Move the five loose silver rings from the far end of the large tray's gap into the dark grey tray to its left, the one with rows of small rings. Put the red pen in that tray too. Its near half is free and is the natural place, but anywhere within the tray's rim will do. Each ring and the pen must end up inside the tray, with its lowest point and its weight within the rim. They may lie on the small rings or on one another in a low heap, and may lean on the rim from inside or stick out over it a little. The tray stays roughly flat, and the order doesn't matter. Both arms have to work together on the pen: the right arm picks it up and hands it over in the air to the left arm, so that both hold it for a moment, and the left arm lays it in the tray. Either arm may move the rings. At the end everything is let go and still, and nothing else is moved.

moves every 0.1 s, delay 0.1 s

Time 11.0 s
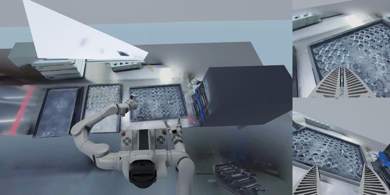C560 R550806373494541591593469520119e535762212 L470815418529575559591499458005e375739326

L438505474
L439509474
L441511475
L444513476
L446514477
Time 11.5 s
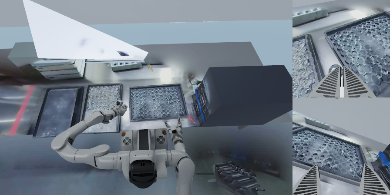C560 R550806373494541591593469520119e535762212 L447815408529575560590500456005e363727304

L446531464497501501495e493536430
L435542452494501501495e493557418
L426552448494499501495e494563412
L413563446492496501495e496557409
L413574450491493502495e499545420
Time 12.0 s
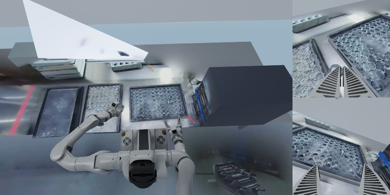C560 R550806373494541591593469520119e535762212 L440815406533571562587502450006e362734289

L424581454491492502495e501532438
L454571462491495501495e502520464
L488543479495498499495
L499513498500499499514
L499504501500499500514
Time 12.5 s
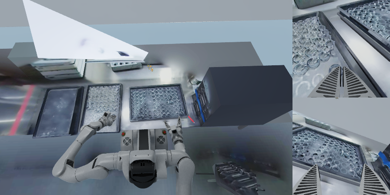C560 R550806373494541591593469520119e535762212 L420839393529576558590500456006e363746271

L499501500500500500512
hold
hold
hold
hold
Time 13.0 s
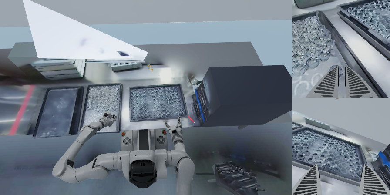C560 R550806373494541591593469520119e535762212 L420840393529576558590500456018e363746271

L499489501
L500478501
L508467501
L513460504
L525464516
L534474524
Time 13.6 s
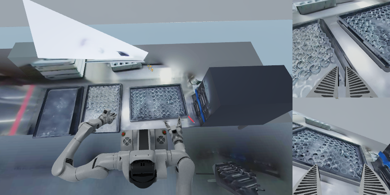C560 R550806373494541591593469520119e535762212 L426826395530577557590498456018e363745277

L537475531e503497551
L535471538504500502500e507510552
L540469541504501501500
L542467543505501500500
L546470544505503500500
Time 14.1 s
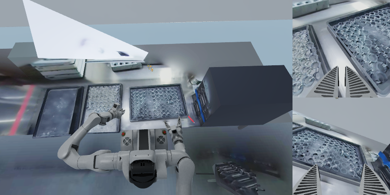C560 R550806373494541591593469520119e535762212 L443823405529578555590499456017e365747298

L551479539503506499500
L553485537503509499500e526504553
L552490536503511500500e526495550
L550492536502513499500
L551496535501514499500
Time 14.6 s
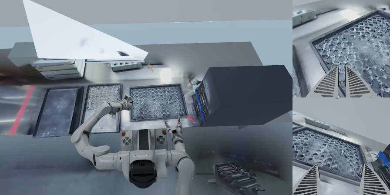C560 R550806373494541591593469520119e535762212 L467820422536577553583500444018e377752323

L551502531501515499500
L552502531501516499500e532476541
L546499529501513499500e531475536
L537492531503509499500
L529494522502505499500
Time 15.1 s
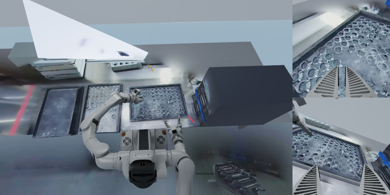C560 R550806373494541591593469520119e535762212 L489825436548577542567499425018e391746342

L522497514
L512498507
L505498502
L501498501
L501498501
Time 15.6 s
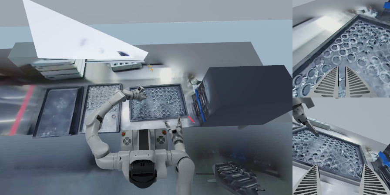C560 R550806373494541591593469520119e535762212 L496824441550576541564499423018e397744347

hold
hold
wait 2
L506503505
L512506511
L519507514
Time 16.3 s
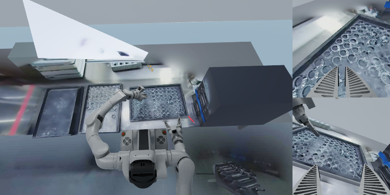C560 R550806373494541591593469520119e535762212 L498826443550576541564500423018e400744349

L522507516
L518508512
L514509508
L508509505
L506508503
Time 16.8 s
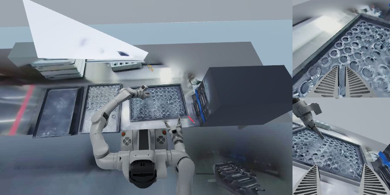C560 R550806373494541591593469520119e535762212 L504830448550576541564500423018e408744352

L504508502
L504510501
L503507500500500500482
L502504499500500500482
L501502499500500500494
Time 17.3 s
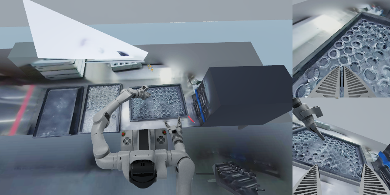C560 R550806373494541591593469520119e535762212 L505833449550576542564500423007e410745353

L500502499500500500494
L500502499500500500494
L500502499
L500502499
L500502499
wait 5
L500490499
L500478498
L489466493500498500494
L477461489500496500494
L459475480500493501494
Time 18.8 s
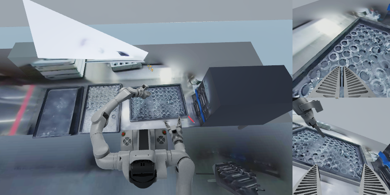C560 R550806373494541591593469520119e535762212 L504823447550576543565500424007e406744351

L448491473499492501494
L442501469498491501494
L442501470499491501494
L443502469499491501494
L443503468499491502494e458493461
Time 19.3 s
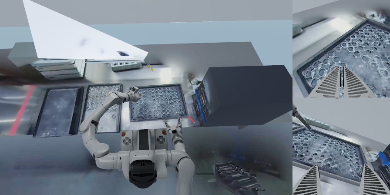C560 R550806373494541591593469520119e535762212 L480815435543575550576500435007e386748337

L443504468499492502494e459483459
L441499474500492501494
L442502474500494501494
L443507471499495501494
L447510470499497500494
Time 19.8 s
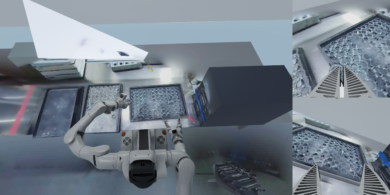C560 R550806373494541591593469520119e535762212 L454814421536575555583500445007e369741315

L449513471
L449515472e490457456
L449514473e496476454
L452526465496499502494
L448534457494499501494e494542442
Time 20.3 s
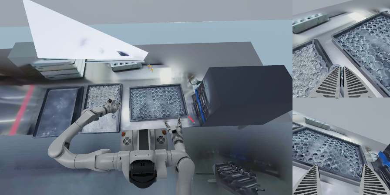C560 R550806373494541591593469520119e535762212 L434813412535573559584503446007e363726292

L439537450494499500494e494552434
L430541446493497499494e496547429
L435549449492496499494e500533440
L456554456492497498494
L482541478497499498494
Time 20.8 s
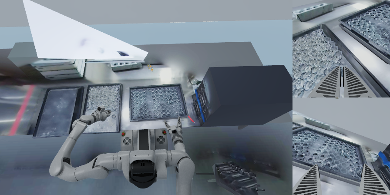C560 R550806373494541591593469520119e535762212 L410825397534576556584502446007e362741271

L492536491
L498528497
L498519500
L498508502500499500514
L498501504501499500513
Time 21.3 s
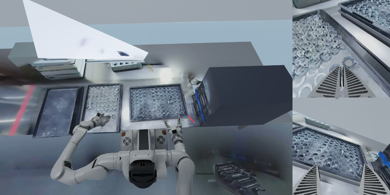C560 R550806373494541591593469520119e535762212 L407840392535576554584500446007e363744268

L499499503501500500511
L499499502
hold
hold
L500487501
L500475501
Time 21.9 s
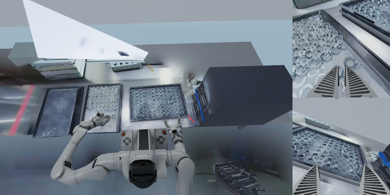C560 R550806373494541591593469520119e535762212 L407839393534576555585501447017e363744268

L510465503
L518460506
L528466519
L537478528
L540481534
